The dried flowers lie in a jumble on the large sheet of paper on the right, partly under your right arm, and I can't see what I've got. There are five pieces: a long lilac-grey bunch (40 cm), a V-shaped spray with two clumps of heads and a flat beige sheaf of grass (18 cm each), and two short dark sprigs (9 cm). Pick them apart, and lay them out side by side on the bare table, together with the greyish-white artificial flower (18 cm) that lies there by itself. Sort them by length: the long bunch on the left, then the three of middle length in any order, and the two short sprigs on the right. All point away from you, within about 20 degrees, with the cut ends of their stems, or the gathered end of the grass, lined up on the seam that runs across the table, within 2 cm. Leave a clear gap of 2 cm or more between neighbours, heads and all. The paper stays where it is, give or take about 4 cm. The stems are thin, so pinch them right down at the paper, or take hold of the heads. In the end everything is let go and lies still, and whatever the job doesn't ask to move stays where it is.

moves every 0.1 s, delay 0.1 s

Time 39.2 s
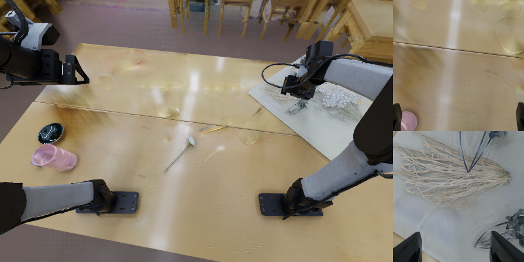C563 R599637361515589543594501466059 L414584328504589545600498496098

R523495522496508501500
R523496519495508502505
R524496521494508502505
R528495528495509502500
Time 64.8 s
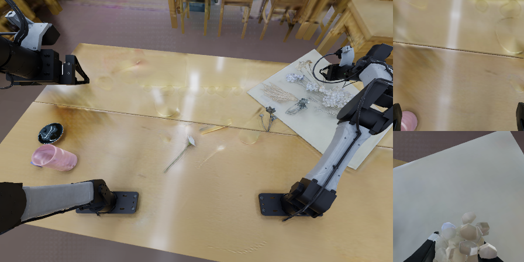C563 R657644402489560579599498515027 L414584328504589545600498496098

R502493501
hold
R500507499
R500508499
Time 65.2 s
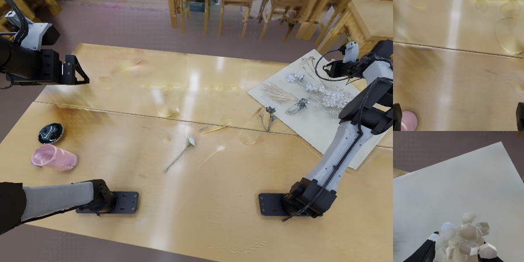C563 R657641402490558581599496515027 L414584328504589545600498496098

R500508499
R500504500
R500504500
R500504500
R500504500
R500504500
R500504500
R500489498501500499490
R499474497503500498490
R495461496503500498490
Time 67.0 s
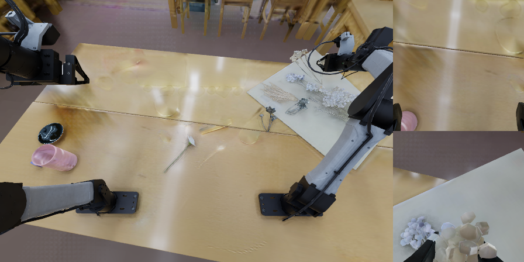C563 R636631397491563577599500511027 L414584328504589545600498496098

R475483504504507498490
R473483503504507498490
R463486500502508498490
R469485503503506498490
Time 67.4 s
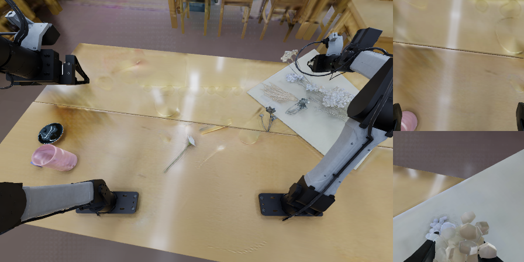C563 R627630396495563578600500506027 L414584328504589545600498496098

R466485505503506498490
R468486503503507498490
R463489500502508499490
R472489501502507499490
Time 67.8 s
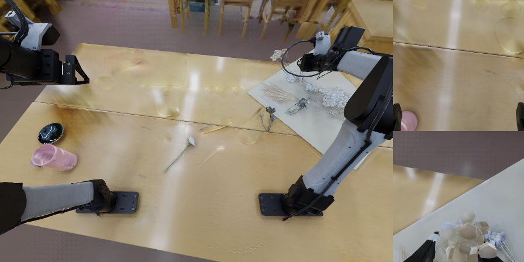C563 R615629396498563577600499503027 L414584328504589545600498496098

R469487502503507499490
R469487500503508499490
R464490497502508499490
R470488500503506499490
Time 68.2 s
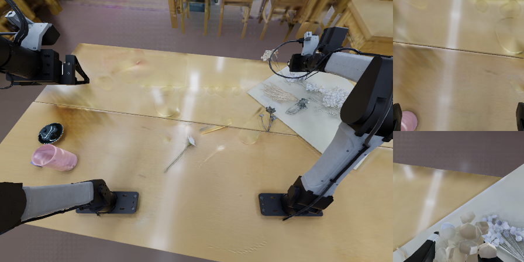C563 R603629395501564577600499500027 L414584328504589545600498496098

R469488500503507499490
R470489498503508499490
R464491495502509499490
R471490497503507499490
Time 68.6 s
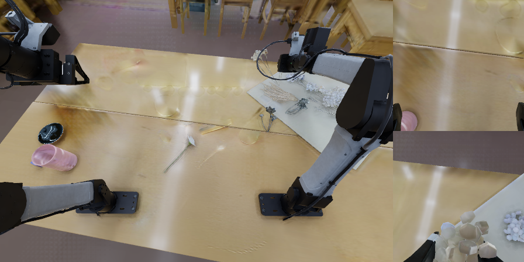C563 R592629394503564577600499497027 L414584328504589545600498496098

R470489496503507499490
R471490495503509500490
R466491492503510500490
R472491495503508500490
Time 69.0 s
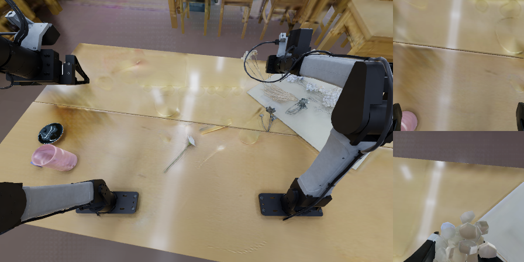C563 R582628393506564576600498494027 L414584328504589545600498496098

R470492494503508499490
R472492492503509499490
R468493489502510499490
R474492491502508500490
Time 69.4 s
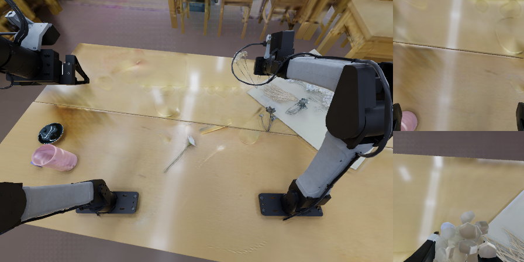C563 R569629390509564576599498490027 L414584328504589545600498496098

R473492490502508500490
R474495488501510499490
R468496485501510499490
R474496487501508499490
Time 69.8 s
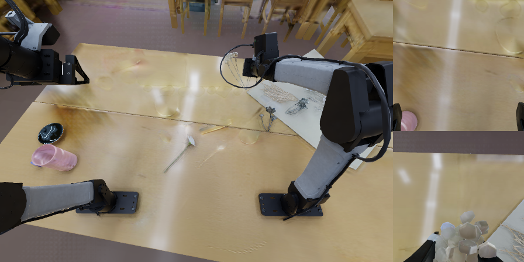C563 R559628388511564576599499487027 L414584328504589545600498496098

R473496486501508499490
R475497486501510499490
R470497484501511499490
R476496488501509499490
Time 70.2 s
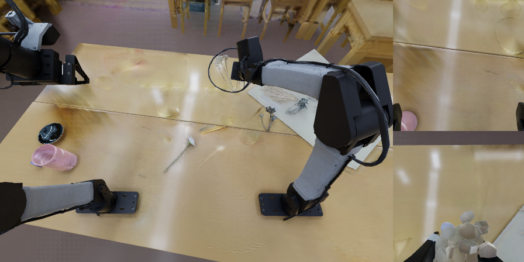C563 R547629383514564575598499482027 L414584328504589545600498496098

R473497489501509499490
R474499490501510498490
R469503488500511498490
R475507489499508497490
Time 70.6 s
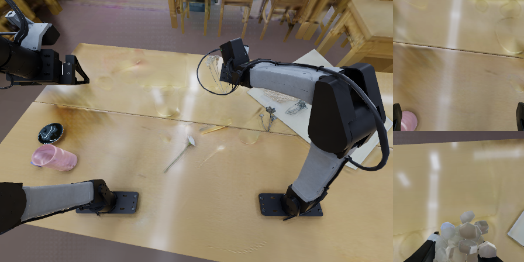C563 R537627380516563576598501479027 L414584328504589545600498496098

R474511487498508497490
R476511486498510496490
R469509486499511496490
R476508488499509496490
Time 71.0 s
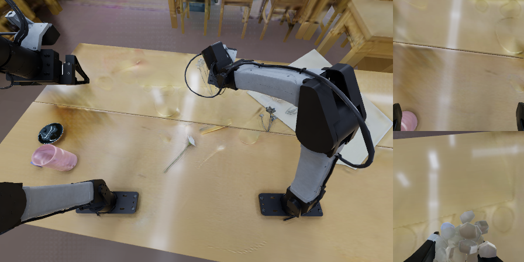C563 R525628376519564575597502474027 L414584328504589545600498496098

R475510485499508496490
R477511485499510495490
R471512485499511495490
R478511486499509495490
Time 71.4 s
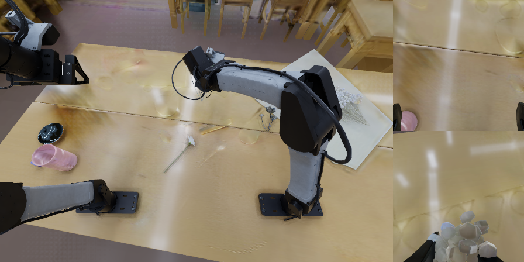C563 R515629373521565573596503471027 L414584328504589545600498496098

R478517482499507494490
R481519482499507494490
R478519486500506494490
R475526484501505494490
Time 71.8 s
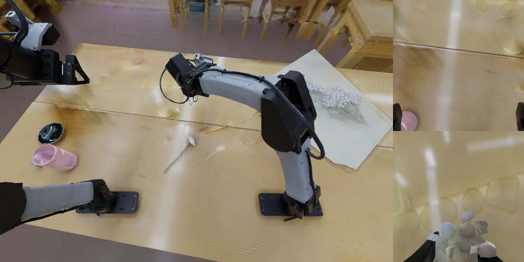C563 R504633369523566572594503467027 L414584328504589545600498496098

R477529483501504493490
R482529486501504493490
R490521491501504494490
R497518495502504494490
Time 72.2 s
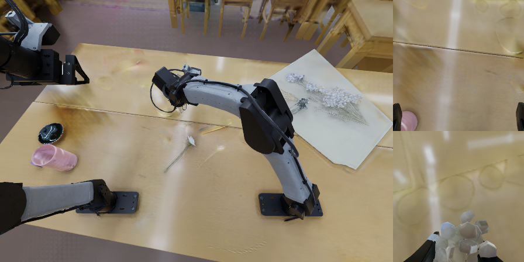C563 R495641364524567571594502467027 L414584328504589545600498496098

R502517497503504494490
R502518498503503494490
R500520498502502494490
R500520497502502494490
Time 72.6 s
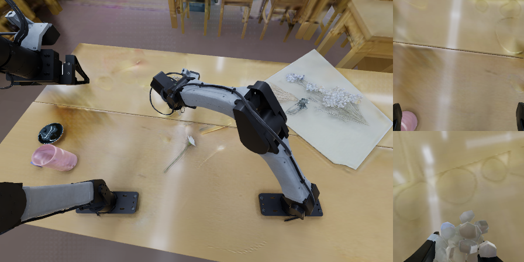C563 R495643364525566571594503465027 L414584328504589545600498496098

R501518496502502493490
R502517496502502493490
R503517496502502494490
R504518497502502494490
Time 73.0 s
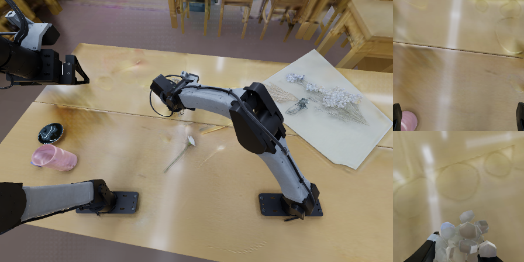C563 R494646364525566571593503465027 L414584328504589545600498496098

R505520496502502493490
R505519496501501493490
R505517496501501492490
R505515496501501492490
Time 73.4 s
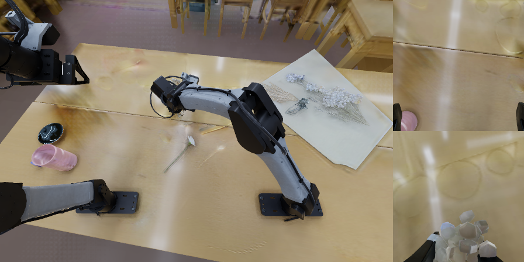C563 R494647364524566571593504464027 L414584328504589545600498496098

R505513496501501492490
R505513496501501492490
R505513496501501492490
R504512496500501493490
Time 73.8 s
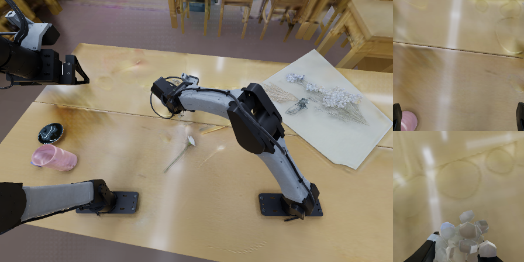C563 R494649364526565571593502464027 L414584328504589545600498496098

R504507497500501495490
R503500498
R503501499
R502501499
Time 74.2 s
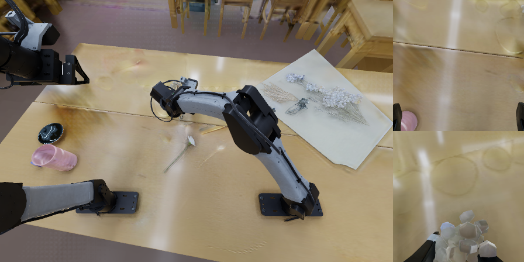C563 R494650363529563572593499463027 L414584328504589545600498496098

hold
hold
R501501500499500500538
R500501500500500500538
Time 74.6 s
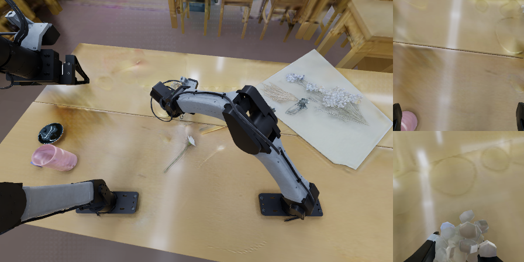C563 R495650363530564571593498463032 L414584328504589545600498496098

R500501500500500500531
R498498502
R498496502
R498495502
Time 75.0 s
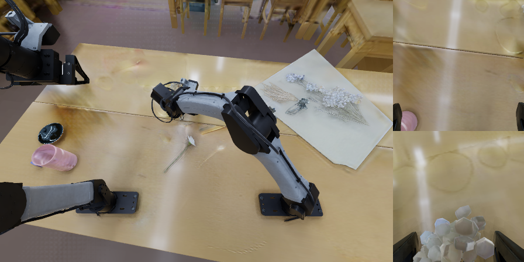C563 R495652363531564570593496463063 L414584328504589545600498496098

R498495502
R498481502
R498466502
R499454502
R512451502500497502500
R527452501499495502500
R532456500498493502500
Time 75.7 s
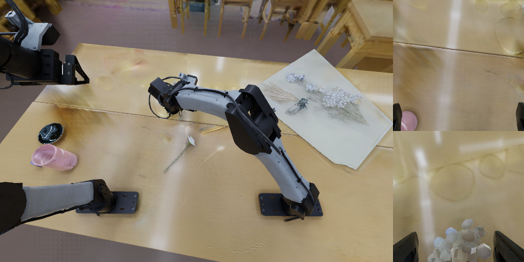C563 R497644362530564571594494465063 L414584328504589545600498496098

R537465506498492504500
R537478509498491505500
R539490506497489504500
R523492505498490504500
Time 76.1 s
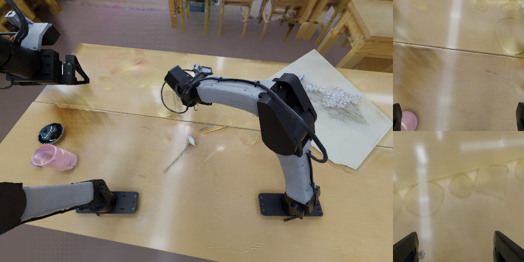C563 R512638363527567569595493470063 L414584328504589545600498496098

R520488507500489505500
R522485508500489506500
R531486505499488506500
R523484507501490506500
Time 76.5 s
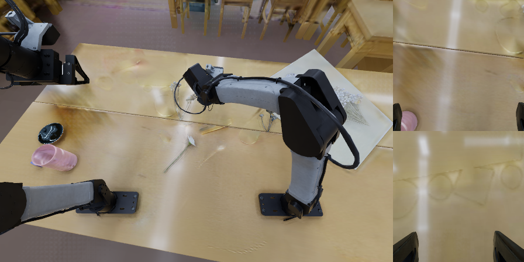C563 R523639363522570568597492477063 L414584328504589545600498496098

R523484508501489506500 L512509497498503500490
R522486507500487506500 L524518493496506500490
R528489504499485505500 L533526490495509501494
R522487505500488505500 L524518492497506501500
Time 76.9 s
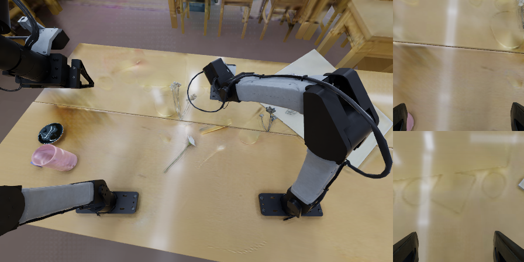C563 R532638365517572567598493483063 L419588327506591541600497491089

R523486506501488505505 L522516493498505502489
R522487506501486505505 L524517494498505502489
R528489504500485505500 L532524491497507502494
R522488504501488504500 L523518494497504501500
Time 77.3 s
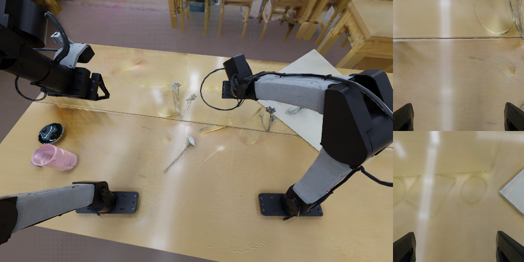C563 R545639366510576565599494492068 L431596323510593534598497479078

R522486505501487504500 L522518495498503502490
R522487504501486504500 L524518495498504502490
R528488503500485504500 L531525492497506502494
R524488503501488504500 L523519493498504502500
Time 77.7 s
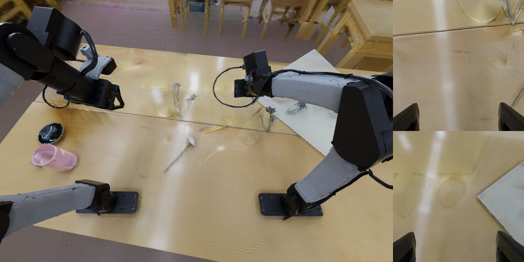C563 R554638367505578563600494498068 L438602320511595530596497473068

R522488502502487503500 L522518495498503502490
R522489501501485503500 L524519495498504502490
R527490501500484503500 L530525492497506502495
R523489501501487503500 L523522494497504502500
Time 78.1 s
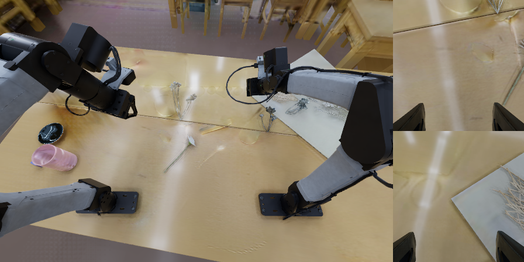C563 R566638368500579561600495506068 L448608317513596526594497465058

R522487501501487503500 L523524496497503503490
R522486503501485503500 L525524496497503503490
R526485505501484503500 L531529493496505504495
R522486506502487503500 L523523495496503503500
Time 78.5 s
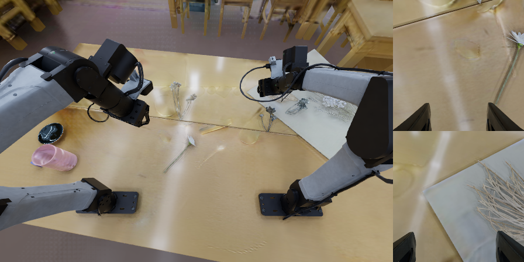C563 R579637368496581559599495514068 L458616314513597520590497456049

R522492505500486502505 L523523496497504504500
R521498503498485502505 L525524495497504504500
R526499503498484503500 L531529491496507504500
R521497502499487503500 L523525493496505504500
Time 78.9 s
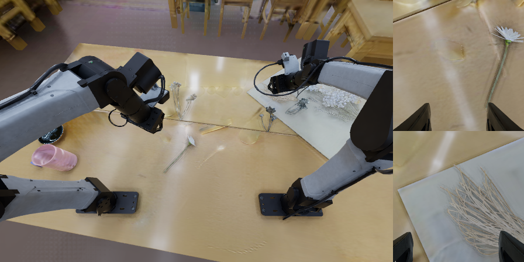C563 R590636370492582557597495522072 L468623311512598515586498449049

R522496501499486503500 L522525494497505504500
R521496502499485503500 L525525493497505504500
R527496504498484503500 L531529490496508505500
R521498501499487503500 L523525492496505505500
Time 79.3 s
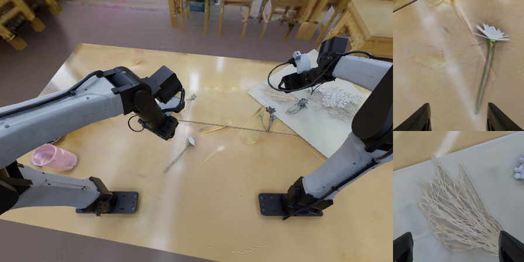C563 R600636371489583554596495529072 L475629309510599511583498444049

R522498499498487503500 L523523494497505504500
R521499498498486503500 L526521494497505503500
R527497502498485503500 L533524492497508504500
R520498500499487504500 L528518494497506503500
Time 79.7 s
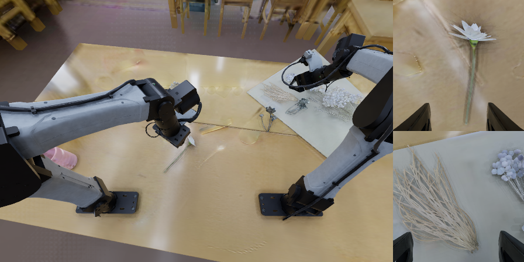C563 R611636372486585550593494537072 L483637306506600506578499437049

R521499497498487504500 L517509498499503501500
R521500497498486505500 L506501501
R526498500498486504500 L502498502
R518499497499489505500 L501498501
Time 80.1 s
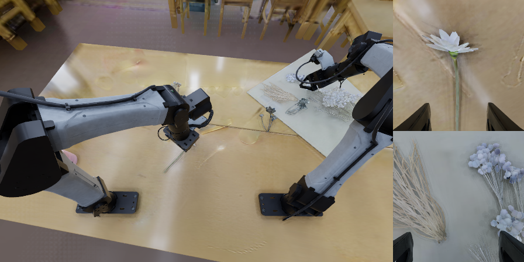C563 R625636374483587547589493546072 L488641305504600504575500434049

R513500493498490505500 L500498501
R507500494498490506500 L500498500
R508498499499490506500
R505499498500491506500
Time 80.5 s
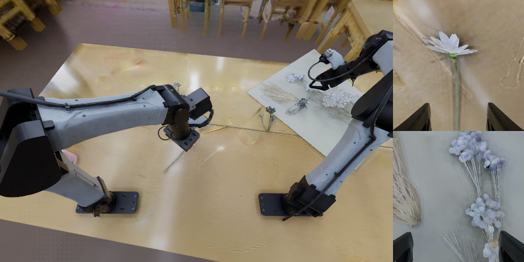C563 R632636374482588544586492551072 L488641305505600505575500434049

R503500495499493507500
R501500494499494507500
R499499497500495507500
R498499497500495507500
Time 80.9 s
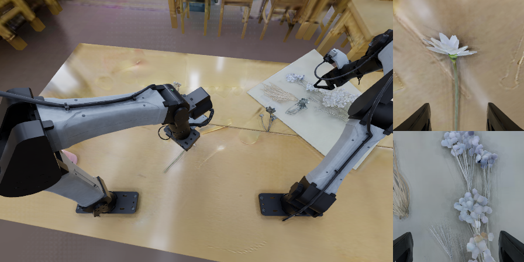C563 R637637374480589541583493555072 L488641305505600505575499434049

R498500497500496507500
R500499498501496507500
R497500497501497507500
R494499497501497507500
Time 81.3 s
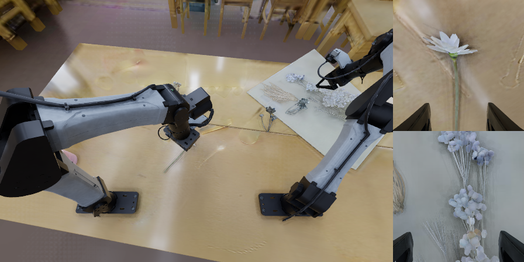C563 R640637374480589540582493557072 L488641305505600505575500434049

R492499497501498507500
R491498499502498507500
R492498500502498507500
R492499500502498506500
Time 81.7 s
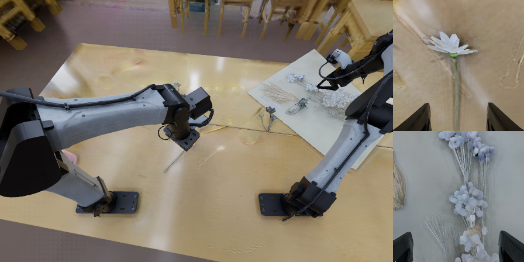C563 R639637373479589539582494557072 L488641305505600505575500434049

R494499500502498506500
R496499500501499504500
R497500500501500503500
hold
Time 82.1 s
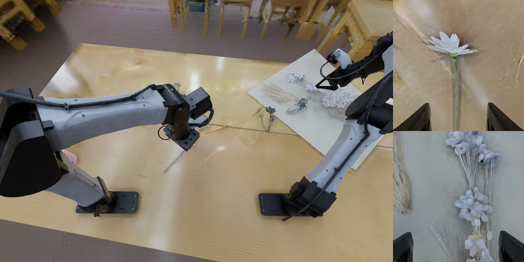C563 R638636373474588540581497559072 L488641305505600505575500434049

hold
hold
hold
hold
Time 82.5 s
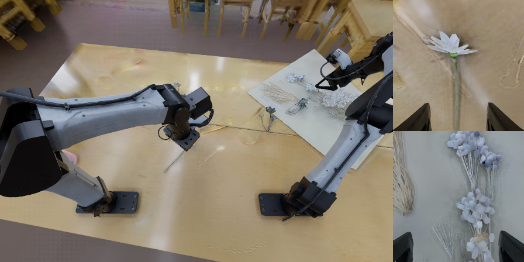C563 R637637373473587541581498559072 L488641305505600505575500434049

R501498500
R501497500
R501496500
R501495500
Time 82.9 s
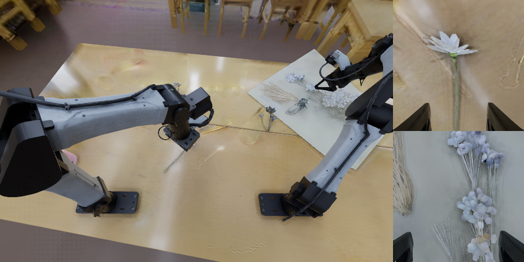C563 R637638373472587540581499559072 L488641305504600505575500434049

R501495500
R501495500
R501495500 L497514499
R501495500 L494527498
R500495500 L491535497
R500495500 L492535497
R501495500 L498529501
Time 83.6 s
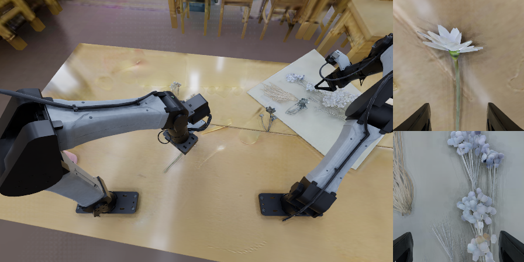C563 R637638373472587540581498559072 L486647304503600503575500434049

R500496500 L501524503
L500521503
L498518502
L497514501
